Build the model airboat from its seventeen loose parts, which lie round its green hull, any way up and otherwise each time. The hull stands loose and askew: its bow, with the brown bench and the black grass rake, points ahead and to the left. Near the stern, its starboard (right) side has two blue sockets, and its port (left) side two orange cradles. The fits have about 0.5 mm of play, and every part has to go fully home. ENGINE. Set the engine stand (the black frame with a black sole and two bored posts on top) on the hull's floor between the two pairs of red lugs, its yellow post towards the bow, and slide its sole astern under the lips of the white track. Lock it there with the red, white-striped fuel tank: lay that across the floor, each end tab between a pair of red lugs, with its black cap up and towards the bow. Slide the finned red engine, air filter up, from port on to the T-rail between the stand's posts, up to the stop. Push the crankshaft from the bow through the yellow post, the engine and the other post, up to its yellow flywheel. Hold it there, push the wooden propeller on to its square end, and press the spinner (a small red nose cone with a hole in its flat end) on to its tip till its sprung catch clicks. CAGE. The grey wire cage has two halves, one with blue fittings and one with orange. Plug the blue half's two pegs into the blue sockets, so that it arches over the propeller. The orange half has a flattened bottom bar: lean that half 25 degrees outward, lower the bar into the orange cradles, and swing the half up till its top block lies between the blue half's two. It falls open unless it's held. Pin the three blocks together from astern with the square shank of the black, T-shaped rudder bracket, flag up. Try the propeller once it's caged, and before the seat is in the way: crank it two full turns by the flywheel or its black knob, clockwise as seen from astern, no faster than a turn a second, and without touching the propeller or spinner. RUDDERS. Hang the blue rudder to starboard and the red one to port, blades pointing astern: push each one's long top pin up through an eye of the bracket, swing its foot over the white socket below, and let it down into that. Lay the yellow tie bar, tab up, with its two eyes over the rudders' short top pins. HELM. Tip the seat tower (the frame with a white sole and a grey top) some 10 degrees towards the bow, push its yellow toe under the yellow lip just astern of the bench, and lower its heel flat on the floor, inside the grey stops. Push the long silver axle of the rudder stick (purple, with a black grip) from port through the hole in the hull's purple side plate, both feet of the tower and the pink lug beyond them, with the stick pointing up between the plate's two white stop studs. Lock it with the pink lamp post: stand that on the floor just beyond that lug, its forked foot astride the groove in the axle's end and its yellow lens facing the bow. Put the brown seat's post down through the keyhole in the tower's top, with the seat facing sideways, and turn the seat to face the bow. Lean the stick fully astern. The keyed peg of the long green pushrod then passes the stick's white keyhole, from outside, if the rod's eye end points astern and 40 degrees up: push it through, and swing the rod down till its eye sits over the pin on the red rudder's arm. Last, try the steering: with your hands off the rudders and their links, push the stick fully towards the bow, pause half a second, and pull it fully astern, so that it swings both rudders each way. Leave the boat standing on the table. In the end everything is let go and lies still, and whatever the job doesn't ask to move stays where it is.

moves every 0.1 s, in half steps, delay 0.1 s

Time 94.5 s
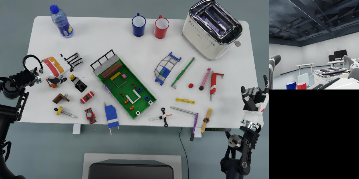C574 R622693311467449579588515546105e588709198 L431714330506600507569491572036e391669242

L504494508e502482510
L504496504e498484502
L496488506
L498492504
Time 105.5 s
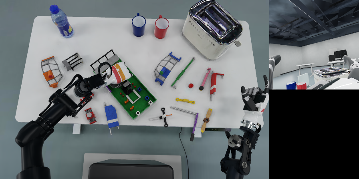C574 R622693311467449579588515546105e588709198 L493732328508599507581489557021e419676261

hold
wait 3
L500502498
L502504496
L508506490
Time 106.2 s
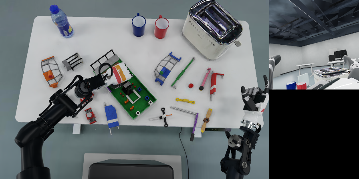C574 R622693311467449579588515546105e588709198 L493732328508599507582489557021e419676260

L511506483
L515504479
L517504477
L513504481
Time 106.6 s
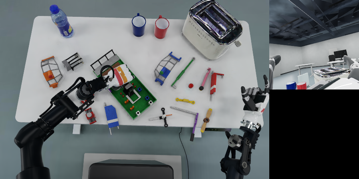C574 R622693311467449579588515546105e588709198 L496732325508599507581489557021e418677260

L513504481
L513504481
L513504481
L509504486
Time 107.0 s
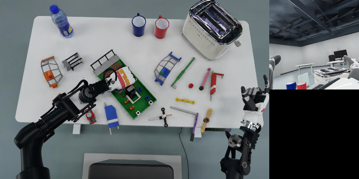C574 R622693311467449579588515546105e588709198 L498732322508599507581489557021e418677260

L507504488
L507506488
L507506488
L509506488
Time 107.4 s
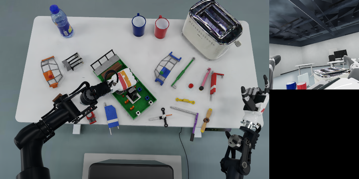C574 R622693311467449579588515546105e588709198 L499732321508599508581489557021e418678259

L511504485
L509504488
L506504490
L502504496
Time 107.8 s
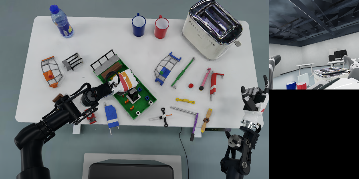C574 R622693311467449579588515546105e588709198 L500732320508599507581489557021e418678259

L502506496
L500500500
hold
hold
hold
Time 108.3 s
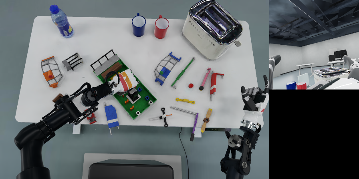C574 R622693311467449579588515546105e588709198 L500732320508599507581489557021e418678259

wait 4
L500500500502500500522
L500500500502500500522
L500500500500500500517
L500498502500498500505
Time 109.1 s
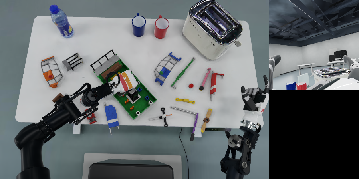C574 R622693311467449579588515546105e588709198 L500733319508599507582490557032e418678259

hold
hold
hold
L502480496
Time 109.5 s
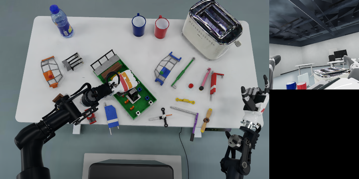C574 R622693311467449579588515546105e588709198 L500733319507600507581490557033e418677259

L502462492
L498450492
L496448494
L466444493508496502500
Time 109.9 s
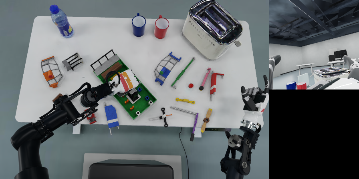C574 R622693311467449579588515546105e588709198 L501725317508600506581490557033e414675259

L438442491512492501500
L418468492512490503494
L414496492512490503494
L422506491510490504500
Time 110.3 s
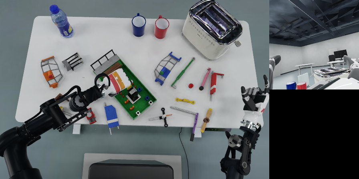C574 R622693311467449579588515546105e588709198 L489717315507599516579485560033e404671254

L424514491510490504500
L423520489510490504500
L425524489508490504500
L425528487508490504500
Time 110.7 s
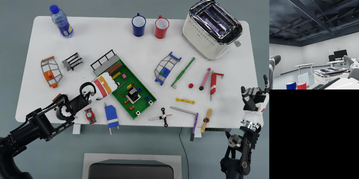C574 R622693311467449579588515546105e588709198 L477718313505597523576481562032e396671246

L423530487510490504500
L427532487508490504500
L431538487506490504500
L435542487506492504500
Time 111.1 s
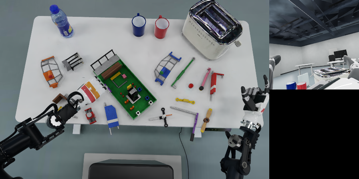C574 R622693311467449579588515546105e588709198 L463723311502595532572477565032e388670237

L439542487506492504500
L460528492502494502500
L470528493500496502500
L474528497502496502500
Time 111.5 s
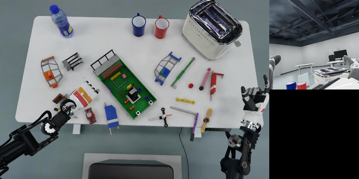C574 R622693311467449579588515546105e588709198 L456729310501594535570475566032e386670233

L472530495e498494500
L478524495502496502500e498490504
L482508505506496502500
L486508505
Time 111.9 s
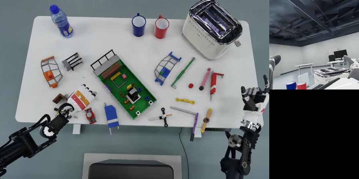C574 R622693311467449579588515546105e588709198 L452734309499593537569474567032e386670232

L486512501
L488514499
L490512496e502490508
L490514496502498502500e502488510
